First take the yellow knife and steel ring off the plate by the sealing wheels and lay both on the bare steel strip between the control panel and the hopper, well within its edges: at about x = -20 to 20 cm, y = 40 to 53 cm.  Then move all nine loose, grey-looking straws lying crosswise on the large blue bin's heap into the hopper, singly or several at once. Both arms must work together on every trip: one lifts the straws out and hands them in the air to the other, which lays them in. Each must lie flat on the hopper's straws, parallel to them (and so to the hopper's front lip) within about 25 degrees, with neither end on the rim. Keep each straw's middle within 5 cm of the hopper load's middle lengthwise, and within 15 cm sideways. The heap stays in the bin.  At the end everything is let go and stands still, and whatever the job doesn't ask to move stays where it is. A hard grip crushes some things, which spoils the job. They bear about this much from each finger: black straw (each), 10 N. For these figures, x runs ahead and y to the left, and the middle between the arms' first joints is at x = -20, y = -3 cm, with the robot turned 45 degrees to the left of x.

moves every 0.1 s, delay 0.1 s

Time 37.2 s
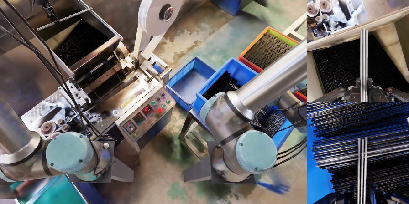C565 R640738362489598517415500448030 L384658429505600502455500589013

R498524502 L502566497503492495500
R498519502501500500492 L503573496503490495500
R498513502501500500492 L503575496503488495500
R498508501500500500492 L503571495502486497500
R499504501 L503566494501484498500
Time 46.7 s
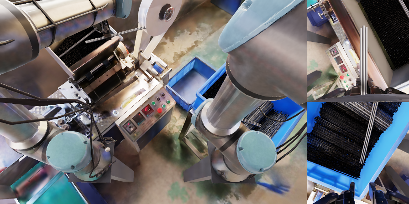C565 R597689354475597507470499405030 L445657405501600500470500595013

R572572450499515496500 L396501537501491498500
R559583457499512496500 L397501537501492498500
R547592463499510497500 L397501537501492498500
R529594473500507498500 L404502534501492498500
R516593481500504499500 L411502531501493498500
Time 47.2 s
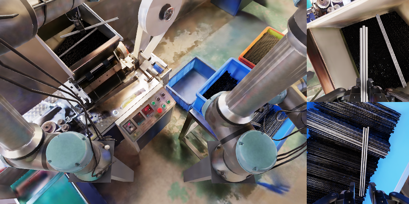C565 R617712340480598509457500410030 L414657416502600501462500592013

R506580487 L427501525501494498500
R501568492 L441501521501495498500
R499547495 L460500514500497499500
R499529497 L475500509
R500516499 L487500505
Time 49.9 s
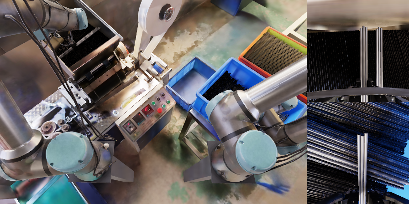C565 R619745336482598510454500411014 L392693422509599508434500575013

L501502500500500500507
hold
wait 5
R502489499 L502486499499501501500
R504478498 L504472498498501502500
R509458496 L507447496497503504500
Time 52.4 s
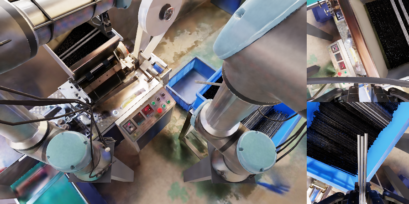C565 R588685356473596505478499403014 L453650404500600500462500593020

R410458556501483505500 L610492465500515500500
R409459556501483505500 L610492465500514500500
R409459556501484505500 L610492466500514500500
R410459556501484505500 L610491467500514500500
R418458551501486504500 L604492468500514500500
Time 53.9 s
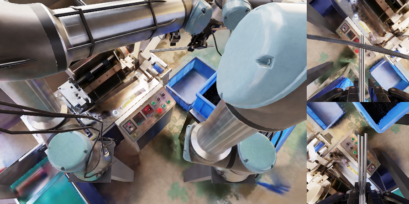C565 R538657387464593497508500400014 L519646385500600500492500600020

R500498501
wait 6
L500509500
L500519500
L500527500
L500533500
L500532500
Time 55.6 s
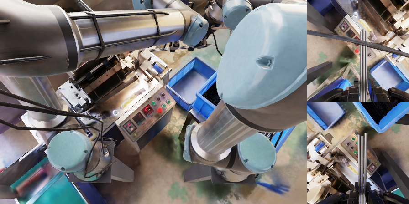C565 R538657387464593498508500400014 L519657385500600500492500600020

L499503500500500500493
hold
hold
hold
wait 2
R500501500500500500515
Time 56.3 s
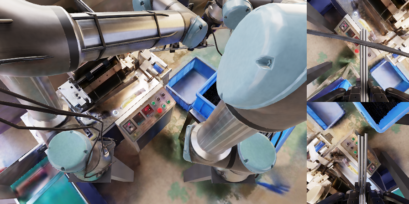C565 R538657387464593498508500400014 L519658385500600500492500600014

R500501500500500500515
R500501500500500500515
R500501500500500500515
R505488500 L489499499
R509476501 L479498498
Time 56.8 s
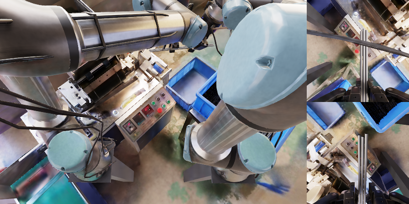C565 R538657387464593498508500400029 L519658385500600500492500600014

R525463497 L458496499
R540453495 L441495500500499500500
R552457489 L422495508500496500500
R560462485 L409496515500494500500
R555471485 L401498522500492500500
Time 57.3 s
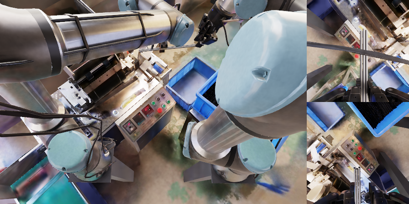C565 R546648386464593497508500400029 L505657386499600500490500600014

R548478486 L396499527500490500500
R534485490 L394499530501489500500
R522490494 L393499532501489499500
R512494497 L392499533501489499500
R506496499 L392499534501489499500
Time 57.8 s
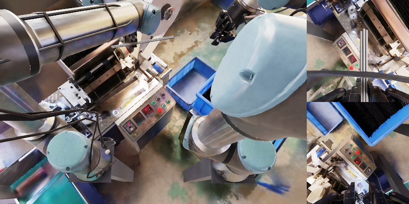C565 R559642382463593497508500400029 L474657393500600500481500598014

R503497500 L392499534501489499500
R502497500 L392500534501489499500
R501498500 L392500534501490498500
R501498500 L392500534501490498500
L392500534501490497500
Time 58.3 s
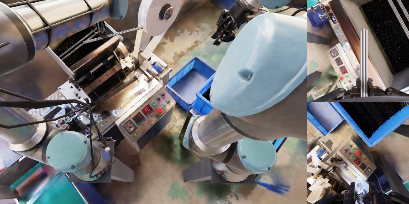C565 R560641382463593497508500400029 L442657403501600500470500595014

L392500535501490497500
L392503534501489497500
L393507534501489497500
L413532527502487495500
L433555519503486494500
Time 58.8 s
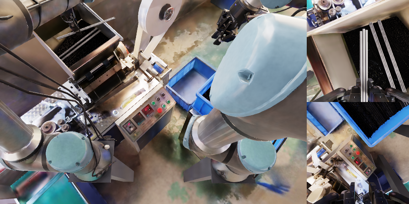C565 R560641382464593498508500400029 L409657413504600501459500591014

L458570511504485494500
L477577505504485494500
L490575500503484495500
L498571497502483497500
L501561496501484498500
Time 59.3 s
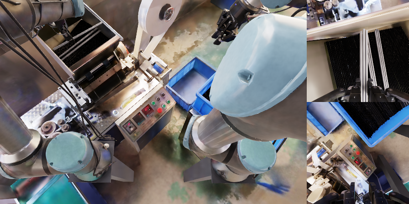C565 R560641382464593498508500400029 L396677416509599506446500584014

L503553496501485499500
L502537497501489499500
L502524498500493500500
L502514499500496500500
L502507500
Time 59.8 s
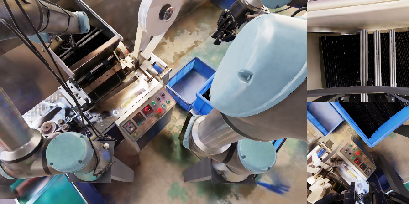C565 R560641382464593498508500400029 L396691415509599508435500576014

L501504500
L501502501
hold
hold
hold
L501501501500500500510
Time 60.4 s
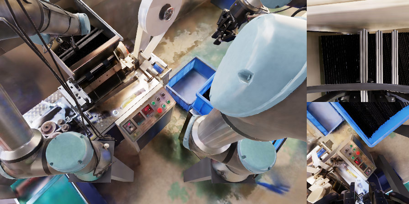C565 R560641382464593498508500400029 L397692415509599508434500575014

L501501501500500500510
L501501501500500500510
L500500501500500500510
L501487501
L501475502499499502500
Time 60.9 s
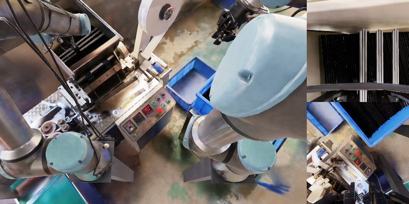C565 R560641382464593498508500400029 L397692415509599508434500575023

L503454502498499503500
L503436504497499504500
L504421504496499505500
L505410504495499506500
L505411504496499505500
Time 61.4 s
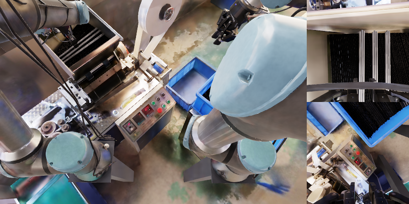C565 R560641382464593498508500400029 L398679416506600505433500575023

L505414503496499505500
L504428502497499504500
L503440501497499504500
L502459500498499503500
L501473500
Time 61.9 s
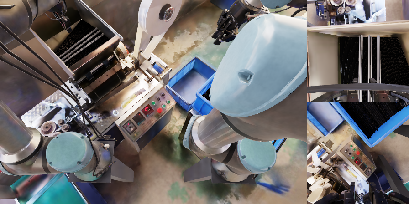C565 R560641382464593498508500400029 L399656418501600501433500574023

L500485500
L500491500
L499495499
L499496499
L499497499
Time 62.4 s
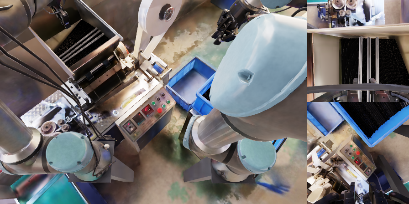C565 R560641382464593498508500400029 L399652418500600500432500574023

L499497499
L499497499
L499497499
L499498499
hold
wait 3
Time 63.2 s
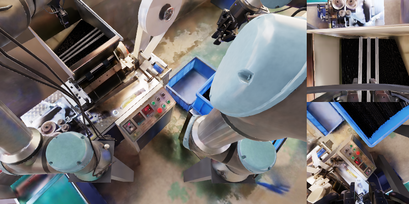C565 R560641382464593498508500400029 L399651418500600500432500574023

hold
hold
hold
hold
hold
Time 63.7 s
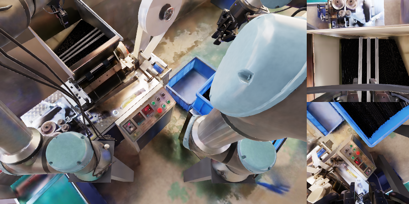C565 R560641382464593498508500400029 L399651418500600500432500574023

hold
hold
hold
hold
hold
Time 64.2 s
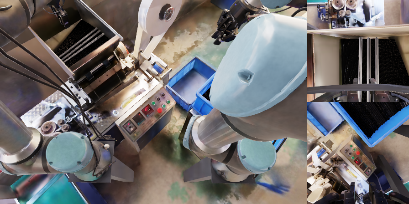C565 R560641382464593498508500400029 L399651417500600500432500574023

done
